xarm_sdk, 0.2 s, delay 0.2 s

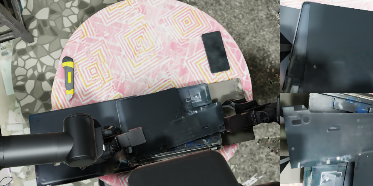R 211 -277 76, 16 36 -92, 98 6 19, 58. L 225 111 74, 28 -22 -93, -96 -14 -26, 0. Camera 148 45 1139, 18 -4 -98, -19 -98 0
right.set_servo_cartesian([210.7, -277.2, 76.4, 168.1, -20.1, 97.7])
right.set_gripper_position(461)
left.set_servo_cartesian([224.8, 111.5, 74.2, -164.7, -14.6, -85.8])
left.set_gripper_position(0)

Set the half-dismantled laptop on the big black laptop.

right.set_servo_cartesian([205.2, -166.6, 89.2, 167.1, -23.2, 100.1])
right.set_gripper_position(453)
left.set_servo_cartesian([222.7, 172.0, 86.4, -164.9, -18.1, -87.1])
